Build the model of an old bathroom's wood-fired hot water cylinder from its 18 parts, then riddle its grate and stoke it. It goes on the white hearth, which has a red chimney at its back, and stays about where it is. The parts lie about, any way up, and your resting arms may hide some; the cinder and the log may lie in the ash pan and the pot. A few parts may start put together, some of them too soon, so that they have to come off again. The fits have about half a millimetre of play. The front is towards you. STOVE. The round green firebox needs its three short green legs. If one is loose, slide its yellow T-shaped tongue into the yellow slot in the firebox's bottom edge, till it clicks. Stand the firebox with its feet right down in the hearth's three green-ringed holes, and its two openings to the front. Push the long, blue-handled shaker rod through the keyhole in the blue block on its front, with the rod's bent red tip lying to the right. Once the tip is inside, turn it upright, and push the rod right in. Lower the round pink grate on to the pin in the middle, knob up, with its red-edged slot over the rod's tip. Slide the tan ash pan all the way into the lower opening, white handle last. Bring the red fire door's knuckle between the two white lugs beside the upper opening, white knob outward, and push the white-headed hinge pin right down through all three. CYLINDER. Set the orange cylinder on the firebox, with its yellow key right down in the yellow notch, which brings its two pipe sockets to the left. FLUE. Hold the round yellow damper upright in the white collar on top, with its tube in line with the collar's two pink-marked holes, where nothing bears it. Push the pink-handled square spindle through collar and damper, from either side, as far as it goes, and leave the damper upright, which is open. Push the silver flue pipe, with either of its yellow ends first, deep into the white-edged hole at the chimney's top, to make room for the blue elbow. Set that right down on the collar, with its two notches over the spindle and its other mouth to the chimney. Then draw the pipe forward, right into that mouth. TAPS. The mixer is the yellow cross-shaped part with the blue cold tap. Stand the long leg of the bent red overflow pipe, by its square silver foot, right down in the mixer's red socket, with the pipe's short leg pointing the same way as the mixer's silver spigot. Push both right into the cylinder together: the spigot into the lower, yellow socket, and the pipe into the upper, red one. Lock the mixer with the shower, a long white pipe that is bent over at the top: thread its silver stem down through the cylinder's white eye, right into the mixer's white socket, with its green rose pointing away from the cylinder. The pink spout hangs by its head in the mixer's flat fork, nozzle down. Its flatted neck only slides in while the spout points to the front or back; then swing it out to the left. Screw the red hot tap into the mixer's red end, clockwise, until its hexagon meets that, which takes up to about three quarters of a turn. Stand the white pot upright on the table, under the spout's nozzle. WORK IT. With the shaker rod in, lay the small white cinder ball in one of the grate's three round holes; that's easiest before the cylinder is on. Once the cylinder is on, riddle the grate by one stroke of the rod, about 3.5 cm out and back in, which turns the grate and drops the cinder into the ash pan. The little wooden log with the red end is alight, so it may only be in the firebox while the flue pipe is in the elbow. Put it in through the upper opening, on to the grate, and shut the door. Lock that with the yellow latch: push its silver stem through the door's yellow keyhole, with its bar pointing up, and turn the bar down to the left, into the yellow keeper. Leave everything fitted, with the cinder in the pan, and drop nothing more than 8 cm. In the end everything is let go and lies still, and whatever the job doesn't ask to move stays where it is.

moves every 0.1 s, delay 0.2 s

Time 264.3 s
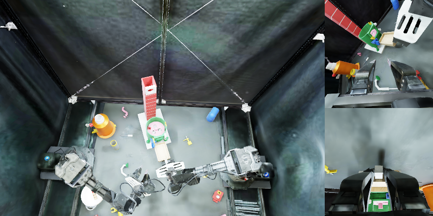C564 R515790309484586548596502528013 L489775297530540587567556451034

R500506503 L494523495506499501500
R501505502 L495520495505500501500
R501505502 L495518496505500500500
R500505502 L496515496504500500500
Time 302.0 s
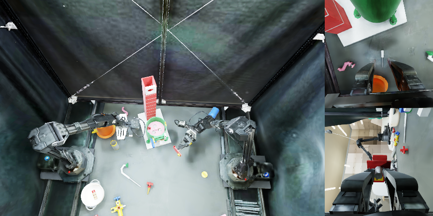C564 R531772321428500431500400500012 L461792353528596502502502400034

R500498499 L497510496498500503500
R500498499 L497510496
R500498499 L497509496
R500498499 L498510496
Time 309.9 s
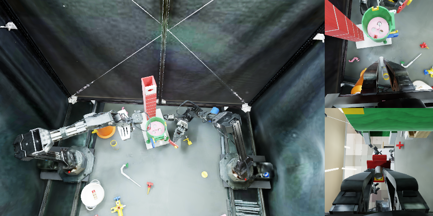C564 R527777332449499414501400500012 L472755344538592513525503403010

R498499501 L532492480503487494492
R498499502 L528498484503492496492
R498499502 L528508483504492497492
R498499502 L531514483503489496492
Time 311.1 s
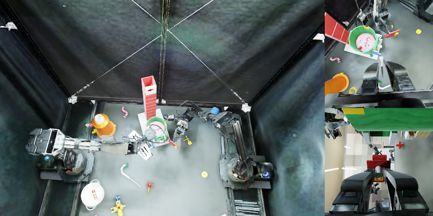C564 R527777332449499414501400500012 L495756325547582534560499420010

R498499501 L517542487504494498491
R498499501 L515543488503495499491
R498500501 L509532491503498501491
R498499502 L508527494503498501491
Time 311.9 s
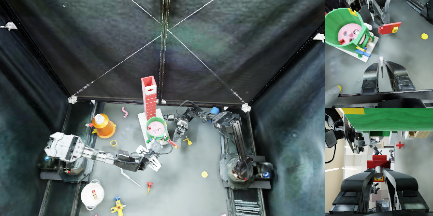C564 R527777332449499414501400500012 L505777317546577544573497431010

R498500502 L505516496502500501492
R498499502 L506513495502500500492
R498500501 L507512495501499500492
R498500502 L506512496
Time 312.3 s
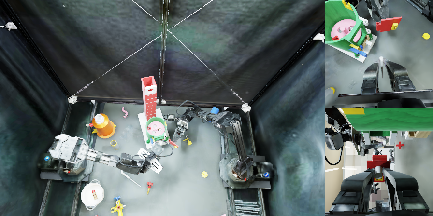C564 R527777332449499414501400500012 L507781316546576546574496432010

R498499501 L504509498
R498499501 L501506500
R498500502 L500505501
R498500501 L501505500
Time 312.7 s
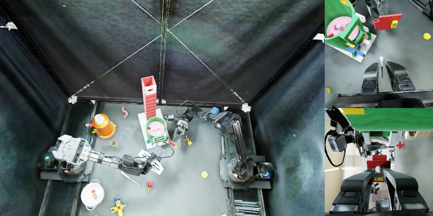C564 R527777332449499414501400500012 L508783315545576546575496434010

R497499502 L500505500
R498500501 L500506500
R498499502 L500505501
R498500502 L500505500
R498499501 L500505501
R498499502 L500506501
R498499502 L500505501
R498500502 L500506501
R498499501 L500505501
R498499502 L500505500
R498500501 L500505501
R498500502 L500505500
R498499501 L500505500
R493500505499501500490 L499505501
R489500508498501501490 L499505500
R490500507 L500505500
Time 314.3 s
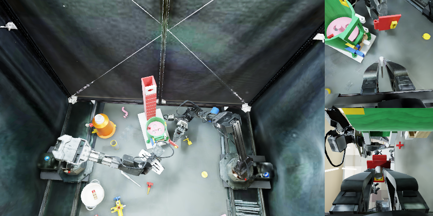C564 R526777332449499414501400501012 L508783315546576546574496433010

R491500506 L500505500
R490499506 L499505500
R493499504 L500505500
R494499503 L499506500
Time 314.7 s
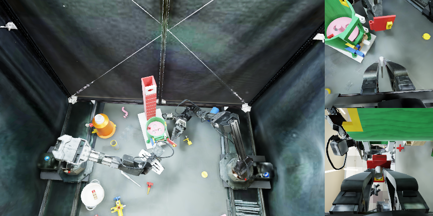C564 R524777334448497415502400502012 L508783315546576546574496433010

R493499504 L500505500
R493499505 L499506500
R493499504 L499506500
R493499504 L499506500
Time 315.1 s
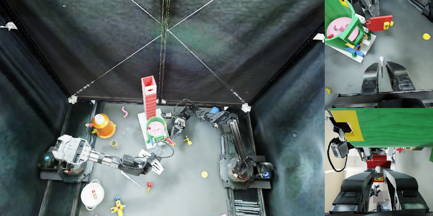C564 R522777335448497415502400502012 L508783315546576546574496433010

R493499504 L499506500
R495499503 L499505501
R497498502 L499506500
R498498502 L499504500
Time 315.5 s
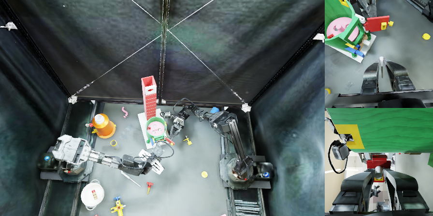C564 R521777336448497415502400502012 L508783315546576546574496433010

R498498502 L500504500
R497498502 L499504500
R497498502 L499504500
R498499501 L499504500
R498499500 L499504500
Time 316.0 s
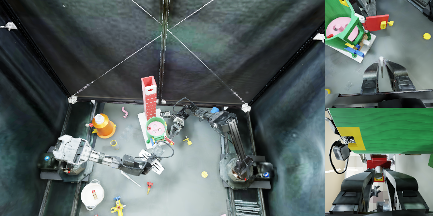C564 R521777337448497414502400502012 L508783315546576546574496433010

R498499501 L499504500
L499504500
L499504499
R498499501 L499503500
L499504500
L499503500
L499503500
L499503500
L499503500
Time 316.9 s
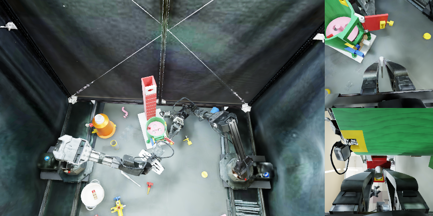C564 R520777337448497414502400502012 L508784315546576546574496433010

L499503500
L502492505507497497491
L506480511513494494491
L508471514517493492491
L509467515518493492491
L509463516518493492491
L509461517518493492491
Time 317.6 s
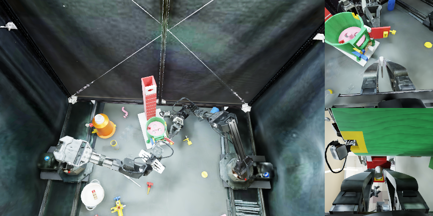C564 R520777337448497414502400502012 L509778319546565560579500439010

L509460518518493491491
L508460518519493491491
L508460519519492491491
L507462520518492491491
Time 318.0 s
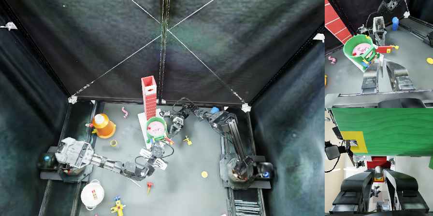C564 R520777337448497414502400502012 L512765326546546576585504447010

L506464519518492491491
L506465518518491491491
L506468518519491491491
L505471519519491491491
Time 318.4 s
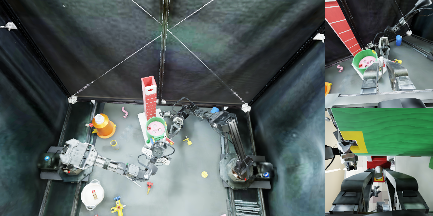C564 R520777337448497414502400502012 L514755331542527586589505455010

L504477518519491491491
L503481516518491491491
L502487513518491491491
L502492512518491491491
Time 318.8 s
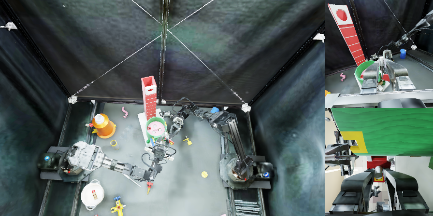C564 R520777337448497414502400502012 L516746337534500594594504466010

L500498510514493493491
L499501507509495495491
L499502506505497496491
L499502504504497497491
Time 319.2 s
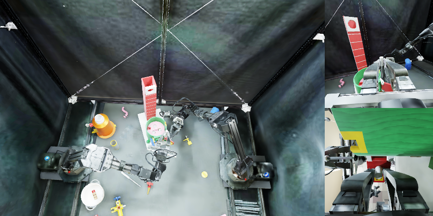C564 R520777337448497414502400502012 L516745339525480595597501475010

L499503505503497497491
L499500504502498497491
L498497504
L498495503
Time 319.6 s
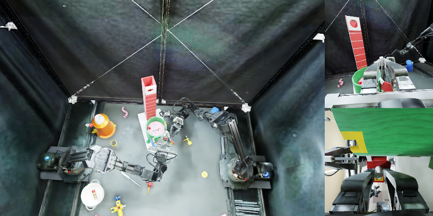C564 R520777337448497414502400502012 L517748339523476594597500476010

L498495503
L498495503
L498495503
L498495503
L499496503
L498495504
L499496503
L499495503
L499496503
L499496503
L499496503
L499496503
L499496503
L499496503
L499497502
L499497502
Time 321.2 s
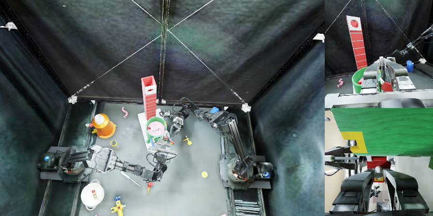C564 R520777337448497414502400502012 L516748340522475594597499477010

L500498501
L500498500
L500497500
L500498500
L500498500
L500498500
L500498500
L500498500
L500498500
L500498500
L500504500498500501491
L500508499497500501491
L499510499496500501491
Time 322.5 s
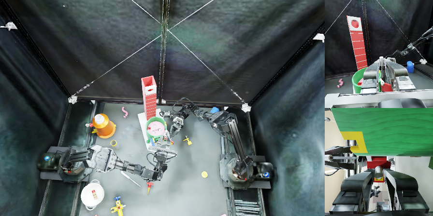C564 R520777337448497414502400502012 L516747340521475594597499478010

L500511499
L500512499
L501512497
L501511497
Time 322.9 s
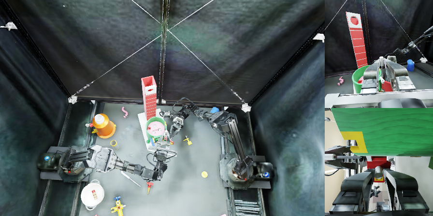C564 R520777337448497414502400502012 L516749341521478595598498478010

L500506499
L501501499
hold
hold
